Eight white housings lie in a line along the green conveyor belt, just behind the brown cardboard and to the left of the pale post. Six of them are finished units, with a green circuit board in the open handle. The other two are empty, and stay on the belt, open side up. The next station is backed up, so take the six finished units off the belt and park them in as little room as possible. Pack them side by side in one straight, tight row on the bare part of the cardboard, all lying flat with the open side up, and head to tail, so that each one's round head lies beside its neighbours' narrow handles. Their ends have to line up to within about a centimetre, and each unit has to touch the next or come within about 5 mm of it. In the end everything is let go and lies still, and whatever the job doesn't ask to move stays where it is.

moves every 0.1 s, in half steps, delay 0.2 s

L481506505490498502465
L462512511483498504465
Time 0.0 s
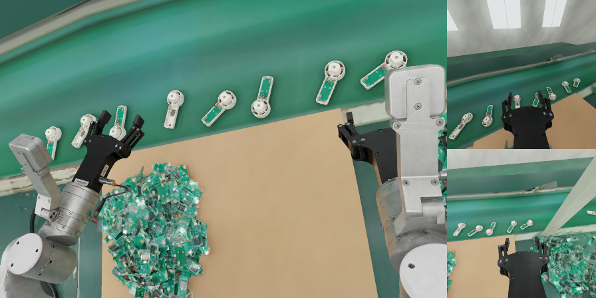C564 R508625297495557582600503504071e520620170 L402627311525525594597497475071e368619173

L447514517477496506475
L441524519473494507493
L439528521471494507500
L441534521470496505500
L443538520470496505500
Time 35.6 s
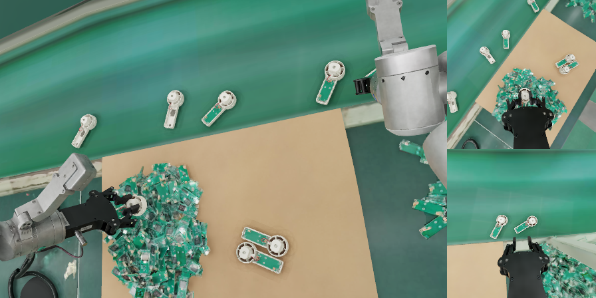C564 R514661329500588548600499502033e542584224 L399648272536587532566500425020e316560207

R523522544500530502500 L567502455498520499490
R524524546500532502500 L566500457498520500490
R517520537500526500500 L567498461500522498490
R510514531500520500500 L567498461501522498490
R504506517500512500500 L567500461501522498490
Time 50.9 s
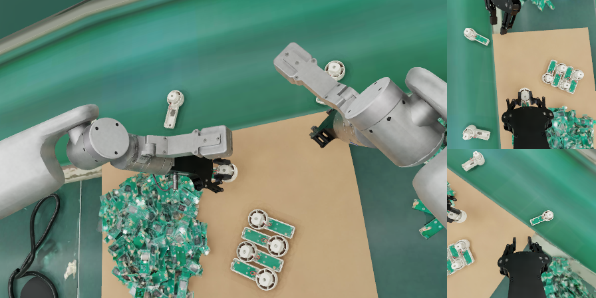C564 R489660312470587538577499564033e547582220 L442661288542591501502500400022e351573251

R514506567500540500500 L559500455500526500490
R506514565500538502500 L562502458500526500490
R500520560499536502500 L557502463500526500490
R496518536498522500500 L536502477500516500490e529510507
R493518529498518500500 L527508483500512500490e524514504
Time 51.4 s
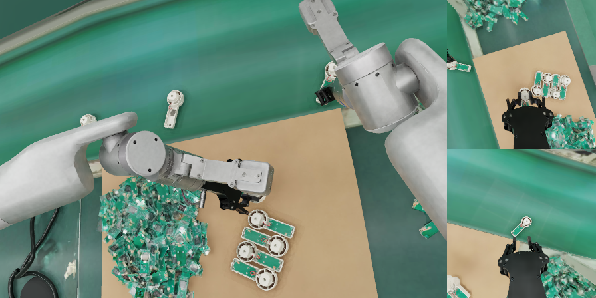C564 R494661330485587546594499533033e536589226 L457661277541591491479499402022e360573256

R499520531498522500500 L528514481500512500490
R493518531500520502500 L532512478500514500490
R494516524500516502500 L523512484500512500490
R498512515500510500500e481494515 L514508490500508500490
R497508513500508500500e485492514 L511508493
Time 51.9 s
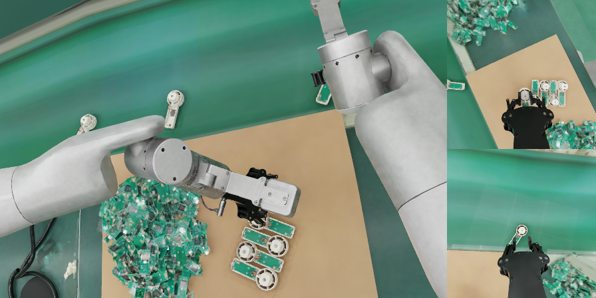C564 R494665337492587548598499517033e527592231 L464663273540591487469500405022e367575258

R502504516500508498500 L511508493500506500490
R498506515500508500500 L512510491500506500490
R496504516500508500500 L510510491500506500490
R497506513500508500500 L510510491500506500490
R495504514500508500500 L510508491
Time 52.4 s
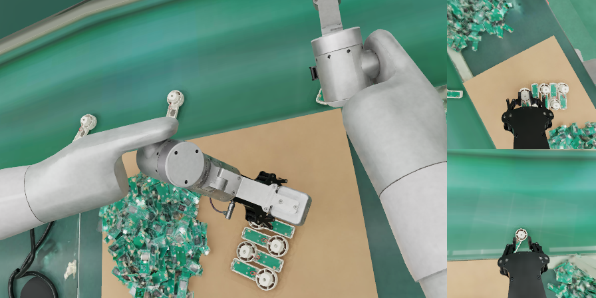C564 R494667340496588548599499510033e522591234 L467664272540591485465500406022e370576258

R498504509 L507506494
R497500505 L501504498
L498504500
hold
hold
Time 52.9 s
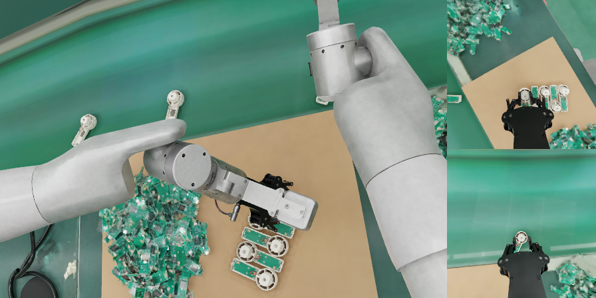C564 R494667342497588548600500507033e519591236 L468665271539591485464500407022e372576259

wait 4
R501508504 L500516500500502500490
R500516508502498500500 L498532500
R498520507 L495536497
R499522504 L497532495
R499518502 L499524494
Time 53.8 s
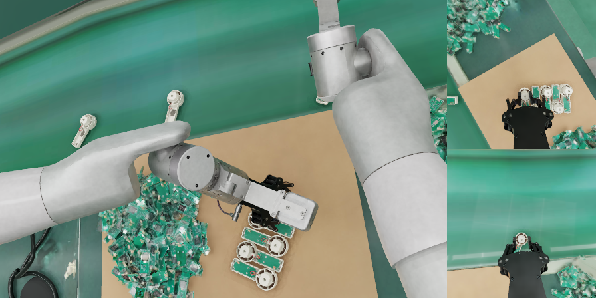C564 R494670343497587549600499507033e517591236 L467670271539591484463500407022e373578258

R498514500 L499520494
R498510500 L499512496
R498506499 L497508497
R498502499500500500467 L500504498500502500514
R500502498500500500467 L500504498500502500513
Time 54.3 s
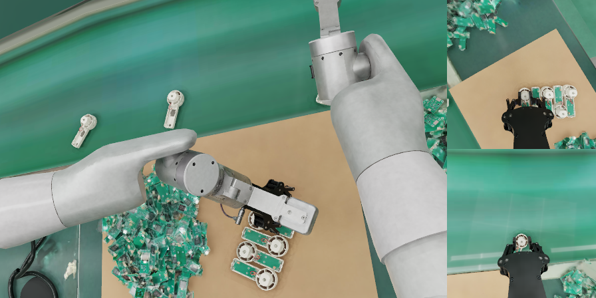C564 R494673343497587549600499507033e515591237 L467673270539591484463500407022e373580257

R500502498498500500478 L500504498500500500511
R500502498498500500480
R500502498500498500480
R500502498500498500480
hold
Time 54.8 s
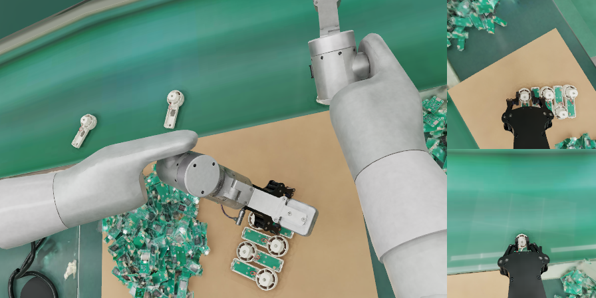C564 R493673343497587549600499508021e515590237 L467674269539591484462500407033e373580257

R502484500 L498482500
R502468500 L498466500
R500448502 L501448504
R503440503 L500442502
R501460504 L501462504
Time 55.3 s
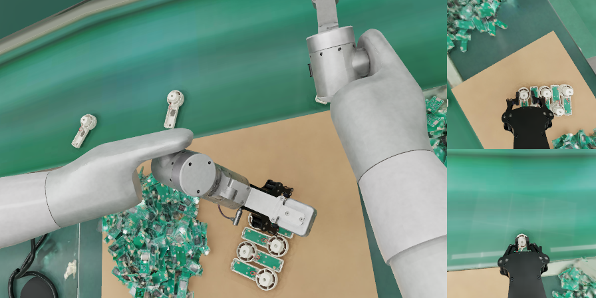C564 R493668343497588548600499508021e517590237 L467669269539591484462500407033e372578258

R501482506 L500486502
R500496502
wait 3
R490494486500490500490 L484494504
R481490472500478500490 L470492505
R477494456500466498490 L456488507
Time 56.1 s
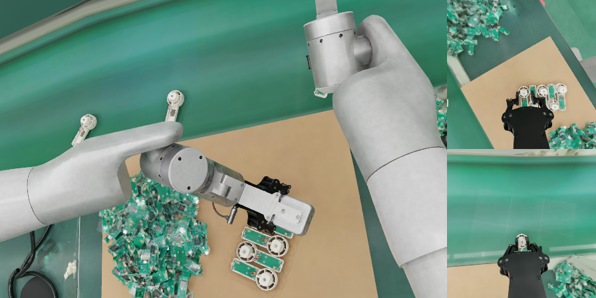C564 R492662343495587548599500511021e522589235 L466664269539591484462500407033e369575258

R477496448500462498490 L452488506
R476498446501462498490 L449486509
R476502446501462496490 L448486507
R474502445501460498490 L448486507
R473498449501460498490 L448488507
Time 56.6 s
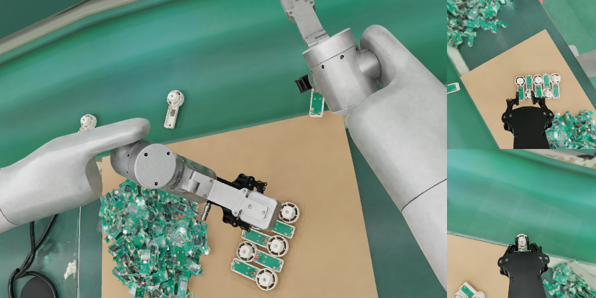C564 R485661332482587545592499539021e531588231 L456661271539590484463500407033e361572256

R475498450501460498490 L449488509
R472498451501460498490 L447486509
R474498451501462498490 L447486509
R471498449502462500490 L448486507
R471498449502460500490 L448488507e461494475
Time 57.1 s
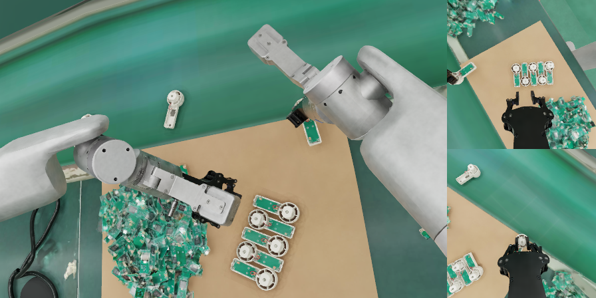C564 R477661318468587536572497569021e539582229 L443657272539590484463500407033e350567253

R473498449501460498490 L448488507e463496474
R471498449501460498490 L450488506
R469498450502460500490 L450486506
R469498450502460500490 L449486509
R471498449502462500490 L448486507
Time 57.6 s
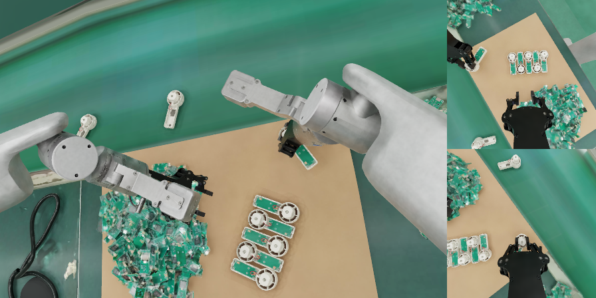C564 R469661305457587524543496590021e543577229 L430654274539590484463500407033e341565247

R469500448502460500490 L448486507
R472502451502462500490 L450488508
R480500470502476500490 L468494506
R482504476502482500490 L474494504
R483508473500480500490 L474494504
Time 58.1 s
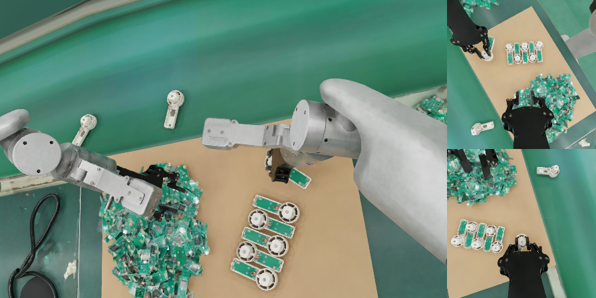C564 R461661292452587509510495599021e543573230 L417650276539590484463500407033e334561241

R481508472500478500490 L472494505
R487506481502482500490 L478496503
R491504488500490500490 L484498504
R493506489500492500490 L488498503
R491506490500490500490 L486498503
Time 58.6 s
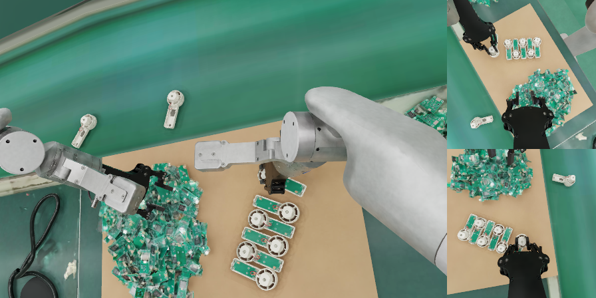C564 R458663287451587503496494600021e542573232 L412649276540590484463500407033e331560238

R491506488500490500490 L486498501
R491506490500490500490 L486498501
R493508487500490500490 L486498503
R494504491500494500490 L490498502
R497502497 L494500501
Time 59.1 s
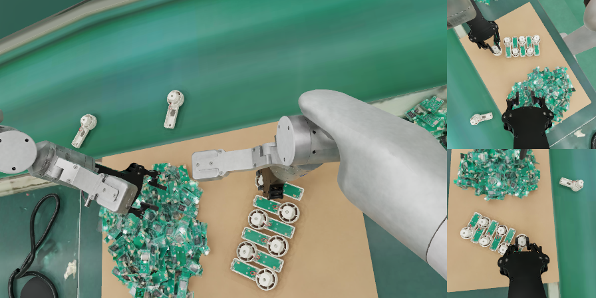C564 R456664284451587499488494599021e540573232 L409648276540590484463500407033e330559237

hold
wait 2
R501514498
R504528501
R503536497
R499534494
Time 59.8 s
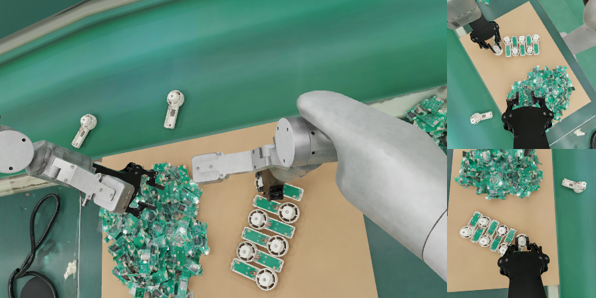C564 R457666284451587499487494599021e540574233 L408648277539591484463500407033e330559236

R498528490
R496522491
R498514492
R497510495
R500506498500500502514
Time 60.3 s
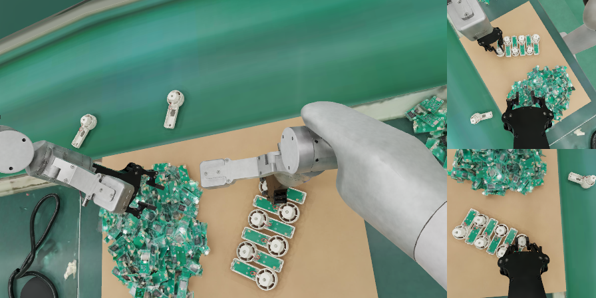C564 R456672283451587499487494599021e538576233 L408648277539591484462500407033e330559236

R500504498500500502514
R502504500500500500512
hold
hold
hold
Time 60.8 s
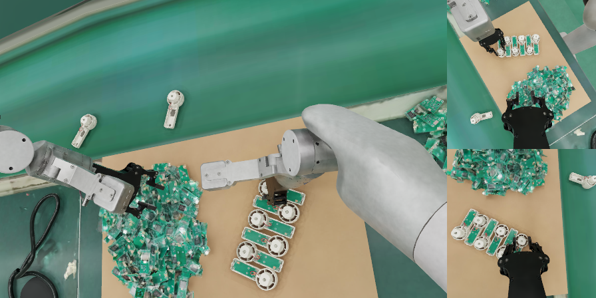C564 R456673283451587499487494599033e538576233 L408648277539591484462500407033e330559236

hold
R500484498
R500466500
R501438504
R501420506
R502408508
R502406508
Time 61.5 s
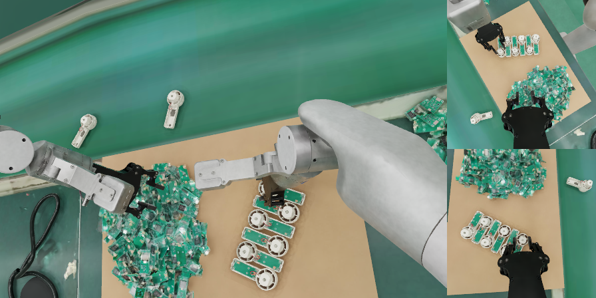C564 R456665282451587498486495599033e540574232 L408648277539591484462500407033e330559236

R502422508e520476491
R502438508e514486490
R503466503
R503486503
R502496501
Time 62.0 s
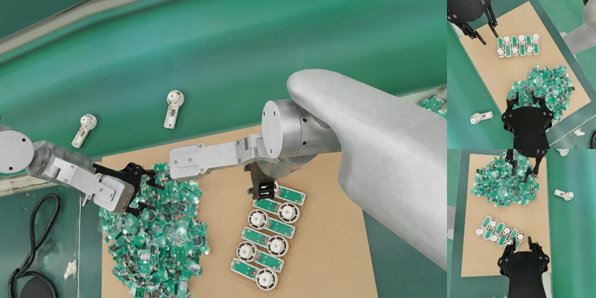C564 R456647282450587498486494599033e545567231 L408648277539591484462500407033e330559236

hold
hold
R501498504
R500498502
hold
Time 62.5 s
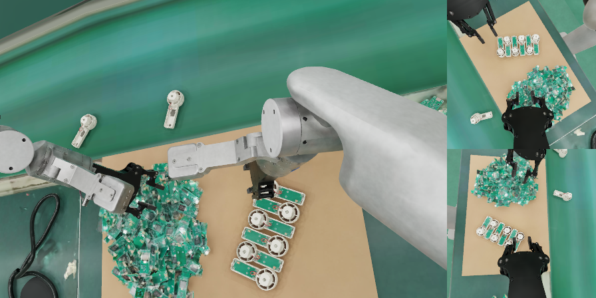C564 R456647283450587498486494599033e545567230 L408648277539591484462500407033e330559236

hold
hold
hold
hold
hold
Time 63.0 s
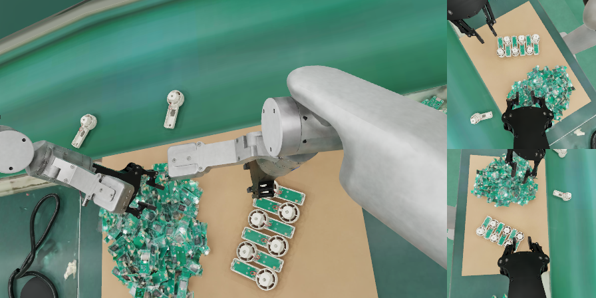C564 R456647283451587499486494599033e545567230 L408648277539591484462500407033e330559236

hold
hold
hold
hold
hold
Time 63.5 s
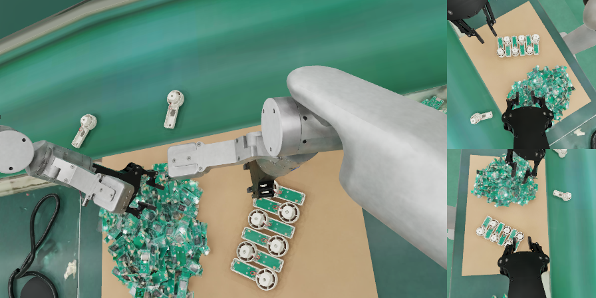C564 R456647283451587499486494599033e545567230 L408648277539591484462500407033e330559236

done
